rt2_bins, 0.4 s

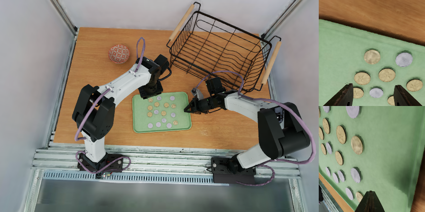R 256 -89 33, -7 71 -71, 7 -70 -71, 0. L 313 89 75, -1 0 -100, 36 -93 -1, 40. Camera 16 48 823, 31 0 -95, 3 -100 1

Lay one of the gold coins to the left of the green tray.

0 128 125 121 129 128 129 255 129 129 113 129 128 128 147
